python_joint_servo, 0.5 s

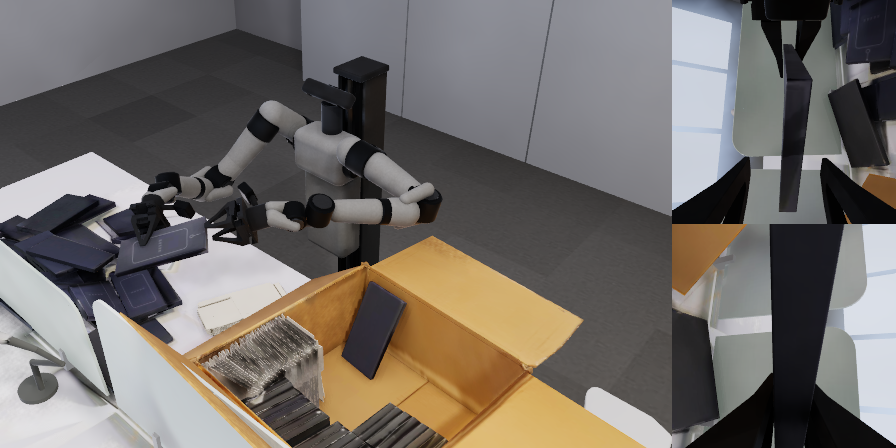R joints -36 12 -14 -101 -38 -3 -52, 692 20 288, 68 67 -28, 36 2 93, 16. L joints -38 75 -14 -124 11 -5 -30, 585 149 335, 71 -65 -28, -37 0 -93, 44. Torso joints 437. Base. Camera 1356 1270 1263, -60 -57 -56, -69 73 0
right.servo_j([-0.634, 0.218, -0.237, -1.770, -0.659, -0.046, -0.906])
right.gripper.move(0.016)
left.servo_j([-0.668, 1.317, -0.248, -2.165, 0.195, -0.088, -0.522])
left.gripper.move(0.044)
torso.move(0.437)
base.move(0.000, 0.000, 0.000)

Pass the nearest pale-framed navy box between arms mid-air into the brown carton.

right.servo_j([-0.634, 0.212, -0.237, -1.768, -0.661, -0.043, -0.906])
right.gripper.move(0.012)
left.servo_j([-0.687, 1.225, -0.273, -2.134, 0.131, -0.057, -0.550])
left.gripper.move(0.045)
